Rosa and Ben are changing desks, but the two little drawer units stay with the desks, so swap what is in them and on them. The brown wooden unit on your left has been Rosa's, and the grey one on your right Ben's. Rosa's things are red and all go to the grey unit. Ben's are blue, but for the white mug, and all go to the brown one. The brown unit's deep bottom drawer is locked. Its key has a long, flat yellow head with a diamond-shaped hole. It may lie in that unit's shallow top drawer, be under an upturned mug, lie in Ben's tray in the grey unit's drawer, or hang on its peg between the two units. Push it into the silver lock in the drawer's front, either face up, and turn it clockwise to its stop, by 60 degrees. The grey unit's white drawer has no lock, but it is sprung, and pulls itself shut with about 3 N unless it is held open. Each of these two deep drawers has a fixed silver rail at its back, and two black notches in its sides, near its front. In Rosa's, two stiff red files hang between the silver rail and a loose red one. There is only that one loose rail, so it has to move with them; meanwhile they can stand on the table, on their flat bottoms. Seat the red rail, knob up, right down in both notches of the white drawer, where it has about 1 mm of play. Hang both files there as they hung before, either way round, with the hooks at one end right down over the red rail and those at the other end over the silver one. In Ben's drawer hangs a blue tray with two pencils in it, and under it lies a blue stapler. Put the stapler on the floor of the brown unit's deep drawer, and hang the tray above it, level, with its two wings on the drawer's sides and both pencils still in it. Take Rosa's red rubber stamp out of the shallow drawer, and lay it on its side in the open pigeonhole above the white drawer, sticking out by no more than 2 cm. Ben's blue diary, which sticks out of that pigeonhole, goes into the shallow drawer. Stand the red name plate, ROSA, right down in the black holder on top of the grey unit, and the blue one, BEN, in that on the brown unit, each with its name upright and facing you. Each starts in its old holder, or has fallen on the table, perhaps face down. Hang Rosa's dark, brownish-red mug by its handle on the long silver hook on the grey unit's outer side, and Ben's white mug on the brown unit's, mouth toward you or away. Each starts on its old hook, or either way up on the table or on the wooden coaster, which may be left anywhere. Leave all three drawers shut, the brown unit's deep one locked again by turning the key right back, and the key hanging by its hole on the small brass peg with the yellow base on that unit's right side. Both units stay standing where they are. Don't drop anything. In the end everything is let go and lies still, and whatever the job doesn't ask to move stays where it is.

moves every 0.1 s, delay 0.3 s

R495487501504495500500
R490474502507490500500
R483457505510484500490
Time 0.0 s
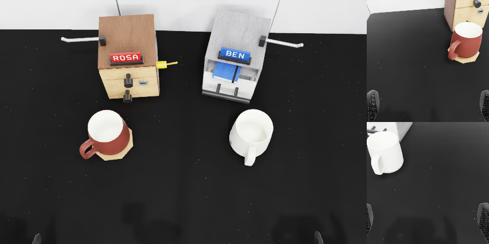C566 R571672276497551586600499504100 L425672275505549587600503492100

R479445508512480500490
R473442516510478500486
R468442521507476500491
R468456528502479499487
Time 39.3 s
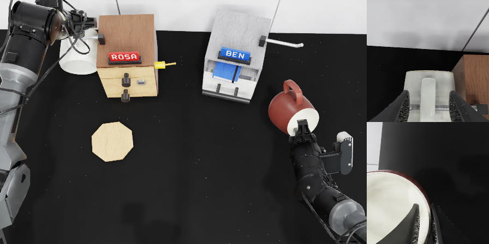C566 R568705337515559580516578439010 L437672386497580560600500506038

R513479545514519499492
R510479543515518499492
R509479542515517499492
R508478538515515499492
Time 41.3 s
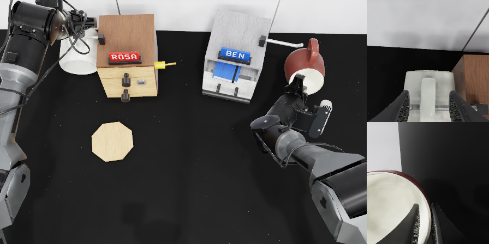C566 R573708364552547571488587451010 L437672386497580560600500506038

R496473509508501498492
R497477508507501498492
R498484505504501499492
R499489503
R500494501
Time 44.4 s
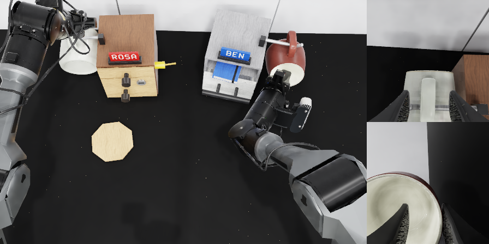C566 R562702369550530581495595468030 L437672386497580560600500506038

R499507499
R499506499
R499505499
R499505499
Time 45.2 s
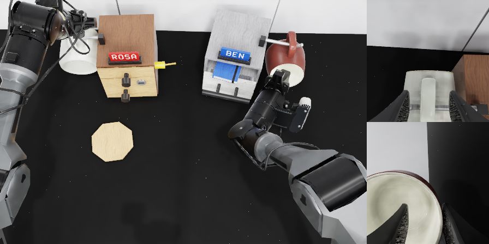C566 R562703369549530582495595468031 L437672386497580560600500506038

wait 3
R494496489 L497502486500502500500
R487492478 L493503472500503500500
R480487475498497497500 L491504463501504500500
R478481478498496494500 L492504461502505500500
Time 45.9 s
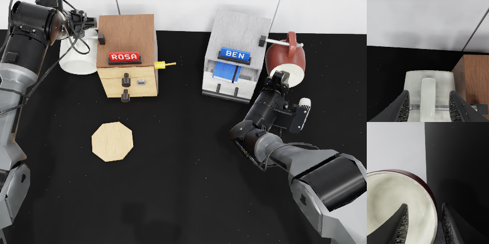C566 R561704369549531581495594467031 L437672385497580560600500506038

R479480482498495492500 L492505462502505500500
R480481486497493491506 L492506461502505499500
R480482489497492490506 L491506460502505499500
R481483491497492489500 L491506461501505499500
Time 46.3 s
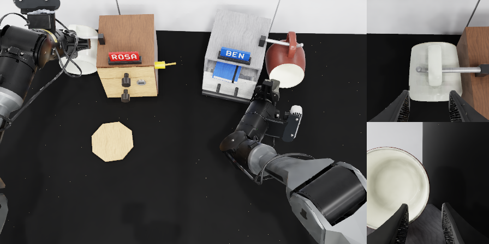C566 R554702362545533583500593463031 L435672373498580561600501501038

R480483492497491488500 L492506461501505499500
R479483492497491488500 L492506460501505499500
R480483492497492488500 L492507460501504498500
R479482492498492489507 L492507460501504499500
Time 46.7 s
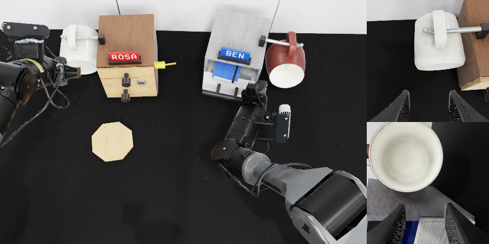C566 R546699359540532586515590460036 L433673359502579562600501496038

R479481493499491489507 L492507459501504499500
R479480494499491489500 L492507460501505499500
R478479494500491489505 L492506460501505499500
R476479495500491488505 L492507459501505499500
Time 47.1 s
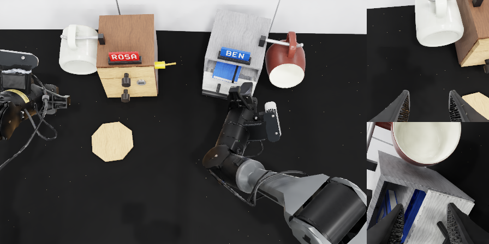C566 R539696357533532589532585458041 L430674344505578562600501490038

R476479495500492489500 L492507460501504499500
R475478496501492488500 L492507459500504499500
R474479496501492488500 L493508458500505499500
R476480497501493489500 L494509459499505499500
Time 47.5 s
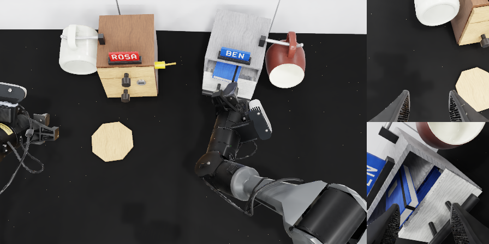C566 R532693355527531591546579460047 L427675332509577563599501486038

R471480498501492486508 L495509462499504499500
R466480498501490484508 L495509465498504498500
R461481499500489481508 L498507477498503498500
R459483500500489480505 L501506488498502498500
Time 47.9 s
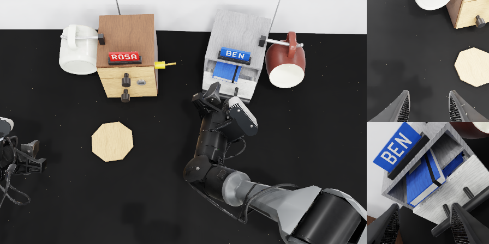C566 R522689353519528594563570466049 L424675317512576564598501480038

R458485501500489480507 L503506496
R458486502501490480505 L502506498
R471489502501494486500 L502506498
R471490503501494486505 L501505499
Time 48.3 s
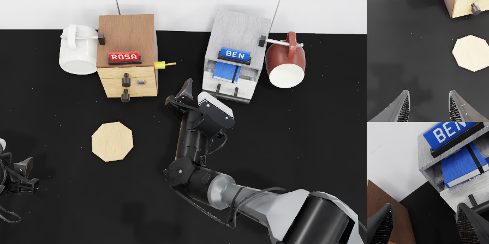C566 R508684353511525596580555476060 L423676310514576564597501477038

R468490504502493485500 L501504499
R473490504502495488500 L501502500
R469490504502494487505
R465490506502494486505
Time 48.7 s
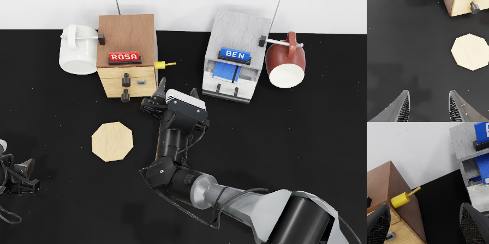C566 R497682354505523597591539486067 L423677310514576563597500478038

R470491505502495488500
R471492505502495488505
R473492505502496490505
R474492505502496491500
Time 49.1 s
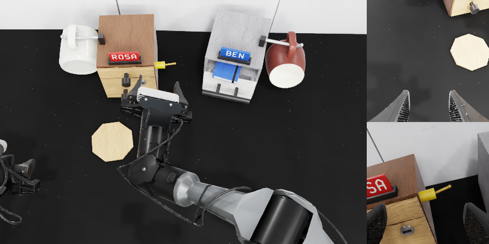C566 R486680356501521598597524494073 L423677310515576563597500478038

R477493504502497492500
R483494502502498495500
R486494502502498497500
R488493502502499498500
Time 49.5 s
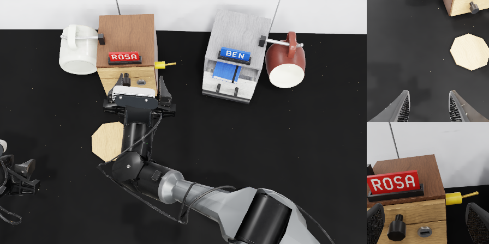C566 R477680358498519598599511500077 L423677310515576563597500478038

R489493502502499498500
R489492501502499498500
R490493501501499498500
R490493501501499498500
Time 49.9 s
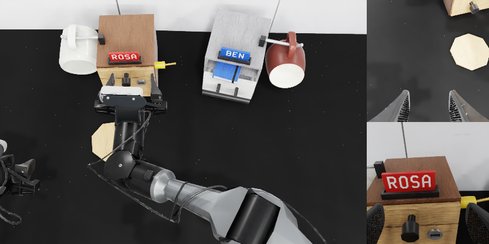C566 R473680359497518598600505502077 L423677310515576563597500478038

R492493501
R494494500
R496494499
R498494499
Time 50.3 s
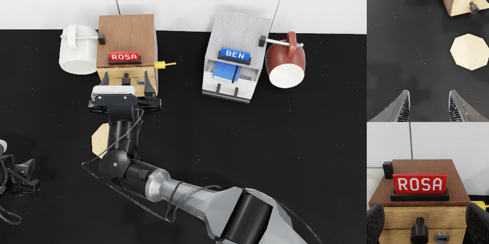C566 R470679359496517599600502504077 L423677310515576563597500478038

R498494499
R499494499
R499494499
R499495499
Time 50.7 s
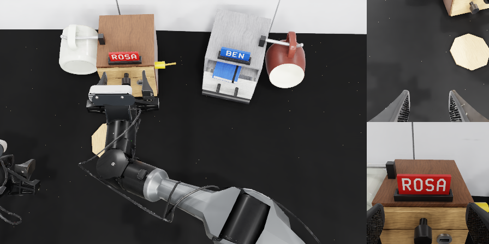C566 R469679360496517599600500504077 L423677310515576563597499478038

R499496499
R500497500
R501498500
hold
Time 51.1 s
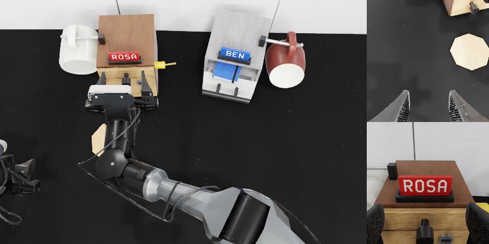C566 R468678359496517599600501504077 L423677310515576563597499478038

hold
R502499510
R503500517501501500500
R502501517
R502505519
R501507518
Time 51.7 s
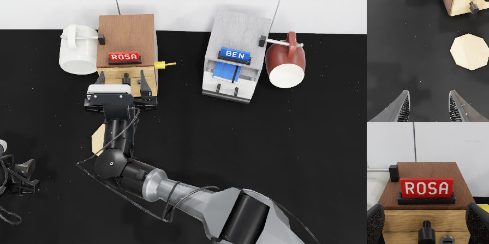C566 R468677360495516599600502504077 L423677310515576563597499478038

R499506516
R499506511
R499506510
R499506510
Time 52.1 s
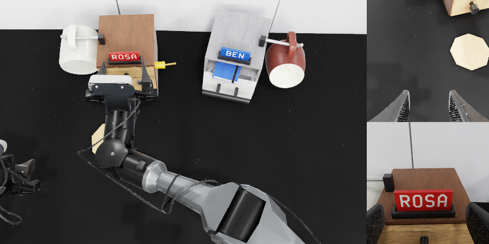C566 R469677365497515599600502503077 L423677310515576563597499478038

R500506511
R500506510
R500506510
R500505509
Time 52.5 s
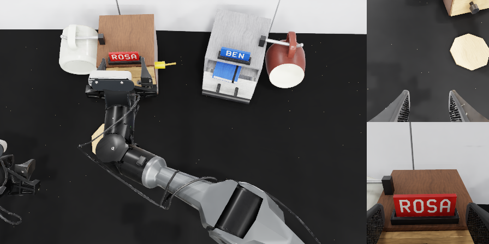C566 R468678367497515599600502503077 L423677310515576563597499478038

R500505507
R500505505
R500505504
R499505504
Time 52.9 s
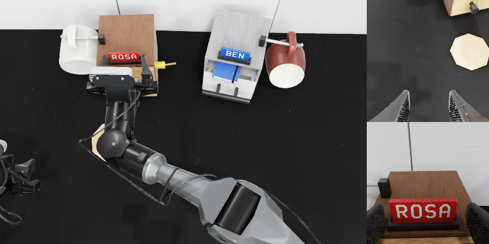C566 R468678369497515599600502503077 L423677310515576563597499478038

R500504503
R500502502
R500501501500500500495
R500501500500500500495
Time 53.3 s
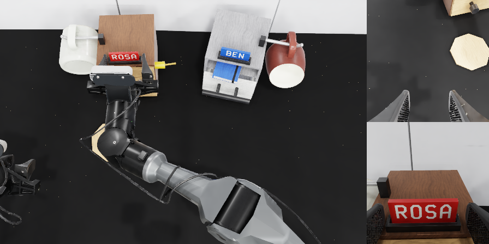C566 R468679370497515599600502503077 L423677310515576563597499478038

R500500500500500500492
R500500500500500500492
R500500500500500500492
R501500500500501500492
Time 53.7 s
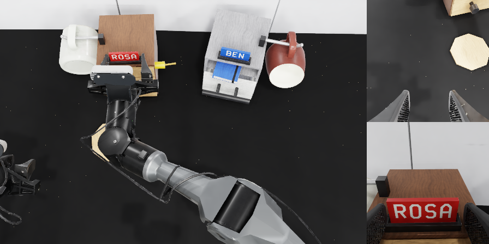C566 R468679371497516599600502503072 L423677310515576563597499478038

R502500500500501500492
R502499500500501500492
R502500500500501500495
R502500500500501500495
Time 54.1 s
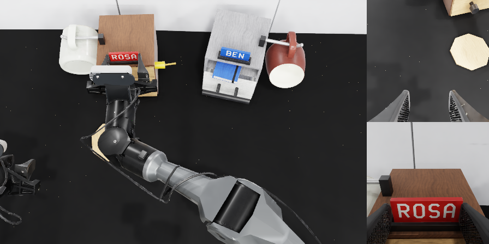C566 R467679371495516599600502505063 L423677310515576563597499478038

R502500500500501500506
hold
hold
hold
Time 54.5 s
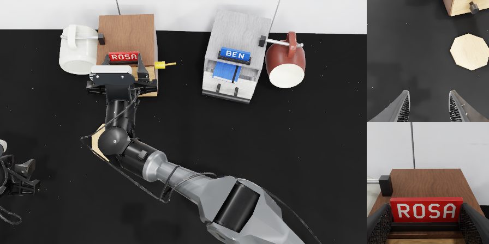C566 R468679371495516599600502504063 L423677310515576563597499478038

R500487499 L513501506503505499500
R499474497 L525501512506509497500
R505471495500498498500 L536500518509511495507
R511472493499495495500 L540502521509512494507
R515475492499493494500 L541502521509511494500
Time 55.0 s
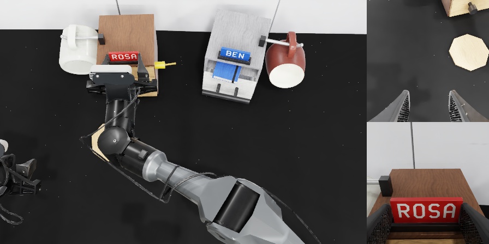C566 R468679371495516599600502504063 L424677310515576563597500477038

R519484488497489493500 L540502521508510495505
R523493484496486492500 L540502521508509495505
R525497481496484492500 L540502522507508495500
R515496486498488496500 L528501515505505496500
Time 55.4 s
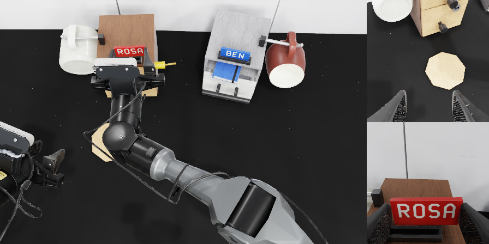C566 R473671369496519598600497505063 L438676317530568567592497462045

R517496484498488498500 L527500515505504497500
R521498481496486499500 L531499517506504497500
R529500477495485498500 L537499520507504497500
R522498483496488499500 L528497517506503497500
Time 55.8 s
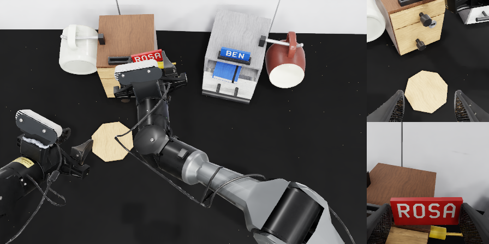C566 R482671364486525596598489517063 L450678323540563567588494453049

R521499481496488500500 L527496517507502497509
R524500478495488501500 L531495518507502497509
R530502475494487501500 L537496521508501497505
R521500480495490501500 L528496517506500498500
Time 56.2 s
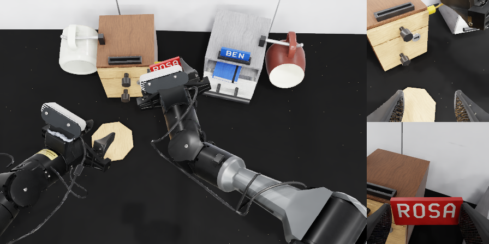C566 R491671359476530592595488528063 L461679327545558568585494448051

R522501479495491501500 L528496517506499498500
R525502477494491502500 L531496518506499498500
R531504474493490502500 L536496520508499498500
R522503479495492502500 L527495516507499499500
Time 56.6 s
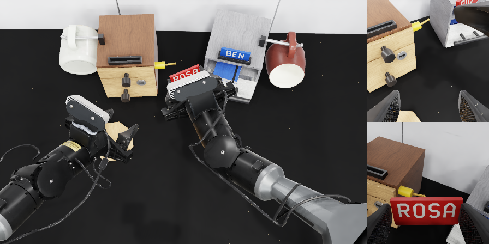C566 R501671354468535588592490537063 L471679333548553570584496446057

R522503478494493501500 L528495516507497499509
R526504476494494501500 L531495518507496499509
R532505473493494501500 L536496520508496499500
R523505478494495501500 L525497516507496499500
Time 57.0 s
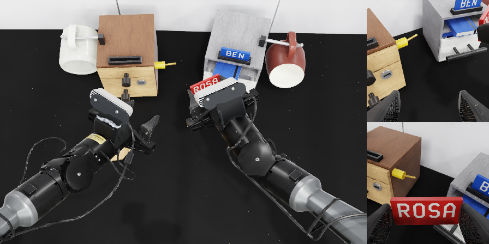C566 R511671348462539584590494543063 L482679338549548572584497445059

R523505477494495501500 L526496516507496499505
R526505475493496500500 L530495517508494498505
R532505472492497500500 L536495520509494498500
R523505477493497500500 L526496515507495499500
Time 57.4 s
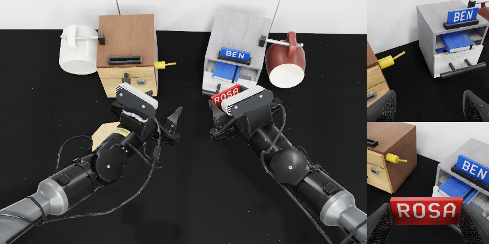C566 R522672342459543580589498546063 L492679344547543577585500448067

R523506477492499499500 L526496515507494499500
R527507475492501498500 L529495516508492498500
R534509472491502498500 L535495519509491497500
R526509477492501499500 L525496514507493498500
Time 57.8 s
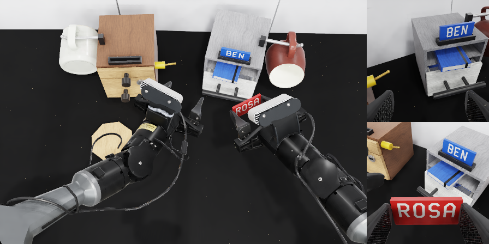C566 R532672336458546578588501547063 L502679349544537582588502452070

R526509476492502499500 L524496514507492497508
R528508475492504498500 L527495515508491496508
R534508472491505498500 L532494517509489496505
R525508477492504498500 L524495512507491497500
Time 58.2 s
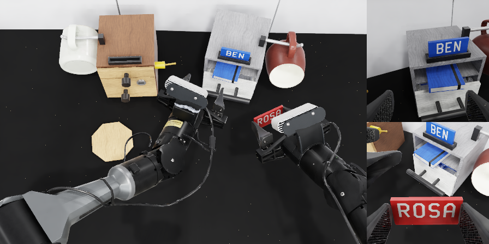C566 R542672330461552576590503544063 L513679355538530587591503459072

R526509476491505497500 L517496509506493497500
R529509475490507497500 L514495508506493497500
R536510472488509496500 L515494508506493496500
R525509478490507498500 L511495505504495497500
